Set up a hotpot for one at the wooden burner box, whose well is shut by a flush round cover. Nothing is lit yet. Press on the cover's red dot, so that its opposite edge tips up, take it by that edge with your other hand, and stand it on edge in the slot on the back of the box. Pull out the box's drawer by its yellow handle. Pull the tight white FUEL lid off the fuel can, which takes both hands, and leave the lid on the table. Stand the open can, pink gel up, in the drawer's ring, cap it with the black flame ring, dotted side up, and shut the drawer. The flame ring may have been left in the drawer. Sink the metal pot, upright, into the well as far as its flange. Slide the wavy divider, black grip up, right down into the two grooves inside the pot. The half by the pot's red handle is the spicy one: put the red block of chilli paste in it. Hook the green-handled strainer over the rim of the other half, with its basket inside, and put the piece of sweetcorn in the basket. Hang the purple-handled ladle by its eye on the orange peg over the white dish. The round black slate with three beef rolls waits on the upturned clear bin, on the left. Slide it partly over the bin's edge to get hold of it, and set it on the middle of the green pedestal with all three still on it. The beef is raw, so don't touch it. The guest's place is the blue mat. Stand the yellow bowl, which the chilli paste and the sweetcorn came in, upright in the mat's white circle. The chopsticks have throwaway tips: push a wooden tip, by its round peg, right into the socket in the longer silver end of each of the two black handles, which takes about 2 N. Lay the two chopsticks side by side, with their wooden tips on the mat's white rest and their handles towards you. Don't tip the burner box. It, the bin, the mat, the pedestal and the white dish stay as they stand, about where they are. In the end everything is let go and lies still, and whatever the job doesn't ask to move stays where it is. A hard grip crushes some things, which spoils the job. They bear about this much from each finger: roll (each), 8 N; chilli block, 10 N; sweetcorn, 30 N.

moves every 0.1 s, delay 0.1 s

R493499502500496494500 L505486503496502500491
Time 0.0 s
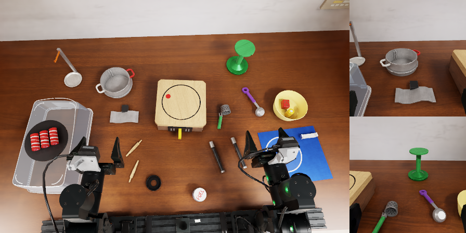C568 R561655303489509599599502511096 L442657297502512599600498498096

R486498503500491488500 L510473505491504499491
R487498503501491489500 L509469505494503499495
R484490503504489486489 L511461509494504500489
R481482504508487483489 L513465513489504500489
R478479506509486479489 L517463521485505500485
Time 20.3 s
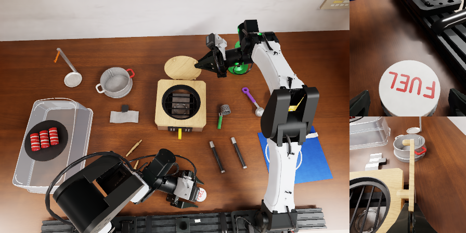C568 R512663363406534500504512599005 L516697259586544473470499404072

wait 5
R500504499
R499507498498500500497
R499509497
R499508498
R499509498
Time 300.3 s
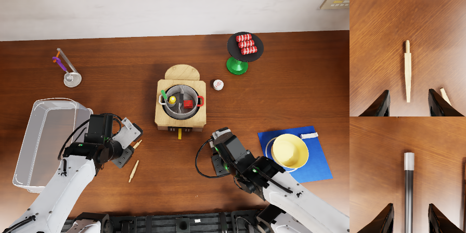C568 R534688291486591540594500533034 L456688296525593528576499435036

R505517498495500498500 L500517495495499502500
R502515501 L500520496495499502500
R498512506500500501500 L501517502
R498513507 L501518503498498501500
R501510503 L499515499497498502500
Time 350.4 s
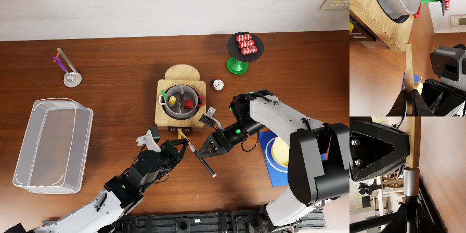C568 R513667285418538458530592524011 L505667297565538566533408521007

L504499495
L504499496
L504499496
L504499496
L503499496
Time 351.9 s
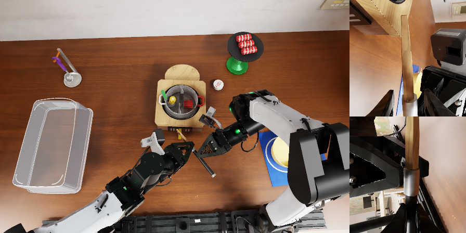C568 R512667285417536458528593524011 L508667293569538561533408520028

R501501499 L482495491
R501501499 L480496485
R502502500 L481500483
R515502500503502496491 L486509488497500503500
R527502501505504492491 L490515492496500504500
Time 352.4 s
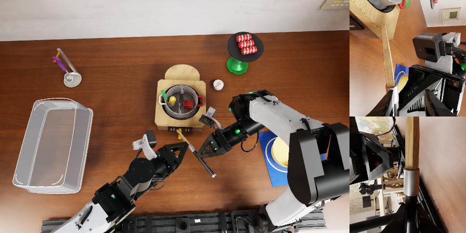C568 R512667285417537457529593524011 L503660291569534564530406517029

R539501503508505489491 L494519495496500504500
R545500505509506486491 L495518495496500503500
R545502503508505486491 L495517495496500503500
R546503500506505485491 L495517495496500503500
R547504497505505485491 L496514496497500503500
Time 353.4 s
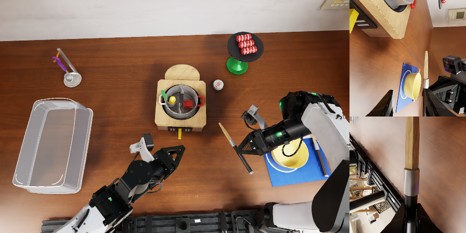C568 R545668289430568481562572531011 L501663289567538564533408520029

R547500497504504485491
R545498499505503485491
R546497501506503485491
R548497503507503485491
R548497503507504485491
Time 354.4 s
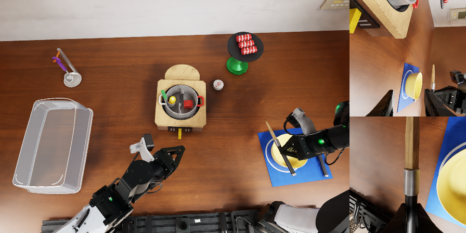C568 R579669289456590500587543525011 L501663289567539563533408521029

R546496500505504486491
R547495500505504486491
R549496500505504485491
R546496500505504486491
R545501498504504486491
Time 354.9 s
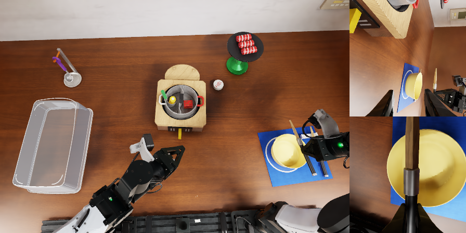C568 R596669290473596509595525520011 L501663289567539563533408521029

R546506497504505487491
R540508495502504489491
R530520494500503492491
R524532494499502494491
R518539492498502497491
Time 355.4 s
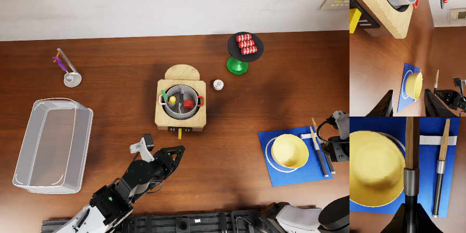C568 R613672292492598520599505515011 L501663289567539563533408521029

R511539491497502499491
R506534493
R503529493497501501491
R502526493
R501520493498501501491
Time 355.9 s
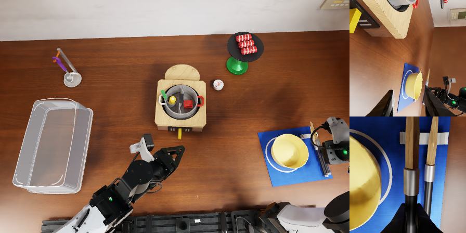C568 R617684293497598522599500514011 L501663289567539563533408521029

R501518493
R501517493
R502517493497501502491
R502518493497501502491
R502517493
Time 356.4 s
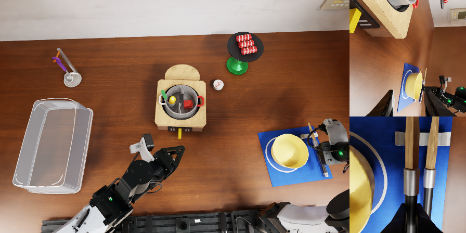C568 R618687293498597522599499514011 L501663289567539563533408521029

R501516493497501501491
R500513492497501502491
R500511492497501502491
R500510492497501502491
R499509492497501502491
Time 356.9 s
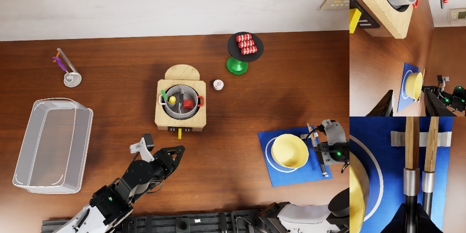C568 R619690293498597523599498514011 L501663289567539563533408521029

R499509492497501502491
R500509492497501502491
R500507493
R500504496
R500502498
hold
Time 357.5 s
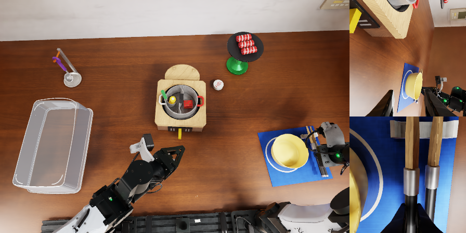C568 R619692292497598520599500513011 L501663289567539563533408521029

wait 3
R499503500
R497505499500500501491
R496507498
R498507500
R500507502
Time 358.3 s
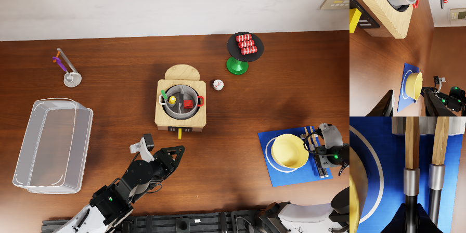C568 R618694291497598520599501513011 L501663289567539563533408521029

R501507502
R500504501
hold
hold
hold
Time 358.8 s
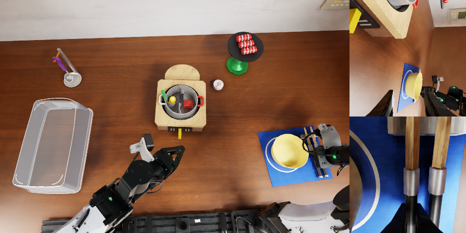C568 R618696291496598520599501513011 L501663289567539563533408521029

R499500501501500500514
R499500501501500500509
R499500500501500500506
hold
hold
R500498502
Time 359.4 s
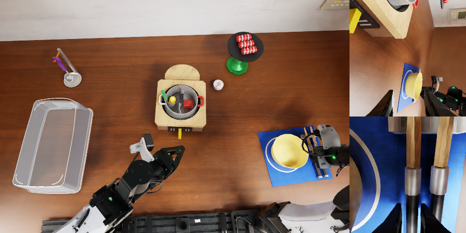C568 R618697291496598520599501513019 L501663289567539563533408521029

R500498502
R500498502
R500498502
R503489504502499498500
R506480506502500497500
R507472506503500496500
R510465509504500495500
R513452512505500493500
R515442513506500493500
R506448506502500497500
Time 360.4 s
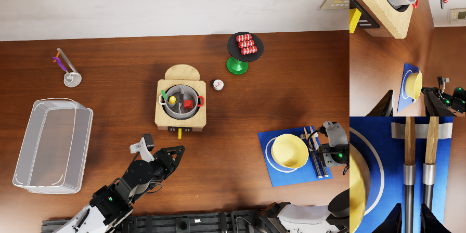C568 R619687292498598522599499513019 L501663289567539563533408521029

R496459498499500502500
R495477497
R501485502
R504488505502500497500
R504488504
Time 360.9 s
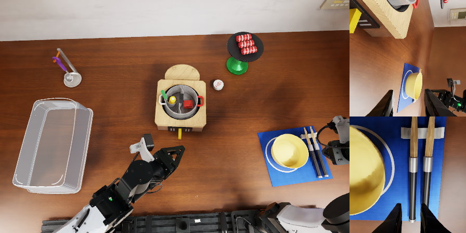C568 R618678291495598520599502513019 L501663289567539563533408521029

R504488504
R504489504
R503490504
R502494502
R501497500
hold
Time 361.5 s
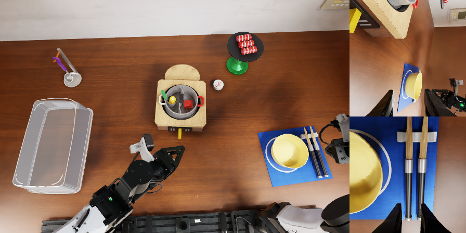C568 R619675291498598521599500513019 L501663289567539563533408521029

hold
hold
hold
hold
hold
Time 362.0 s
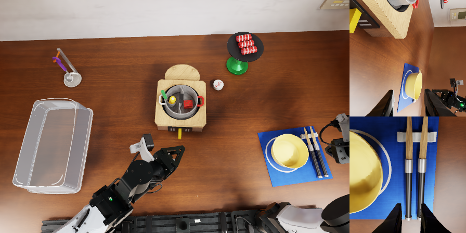C568 R619675291498598521599500513019 L501663289567539563533408521029

hold
hold
hold
hold
hold
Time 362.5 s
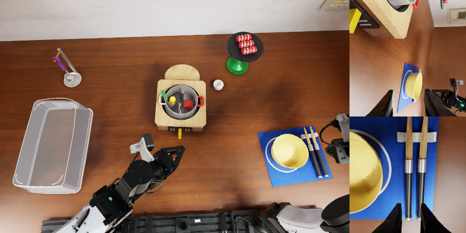C568 R619675291498598521599500513019 L501663289567539563533408521029

hold
hold
hold
hold
hold
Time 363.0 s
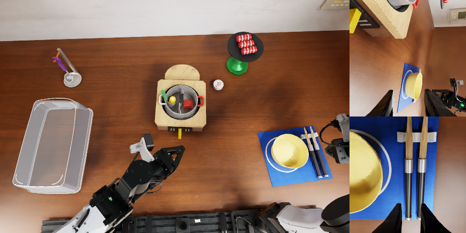C568 R619675291498598521599500513019 L501663289567539563533408521029

done
